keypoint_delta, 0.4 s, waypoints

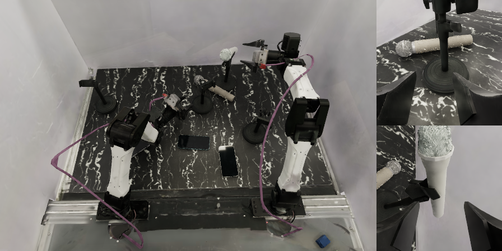R 223 689 759, -93 14 34, 8 -83 56, 66. L -26 865 637, 73 -12 67, 68 8 -73, 52. Camera 962, -2 86 51, 100 2 0

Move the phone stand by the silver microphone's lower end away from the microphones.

R500500500500504497500496502 L511524495499520504505531499
